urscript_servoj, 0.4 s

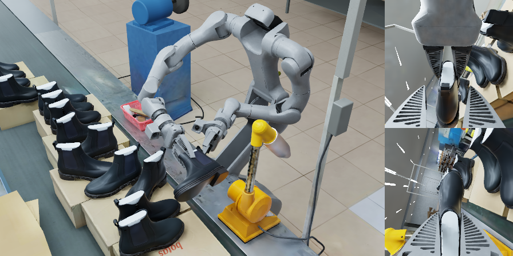R joints -8 -20 -74 -66 128 -38 10, 551 280 320, 10 98 -18, 25 -20 -95, 47. L joints 91 -2 37 -117 82 66 23, 484 259 306, 80 59 11, 28 -20 -94, 95. Camera 1226 1317 1312, -46 -69 -56, -83 55 0
servoj([-0.1477, -0.3441, -1.2995, -1.1509, 2.2393, -0.6712, 0.1818]) # right
rq_move(154) # right
servoj([1.5798, -0.0392, 0.6475, -2.0366, 1.4268, 1.1484, 0.4010]) # left
rq_move(54) # left

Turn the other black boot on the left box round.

rq_move(244) # right
servoj([1.6427, 0.0609, 0.7457, -2.1631, 1.4399, 1.2097, 0.3491]) # left
rq_move(53) # left
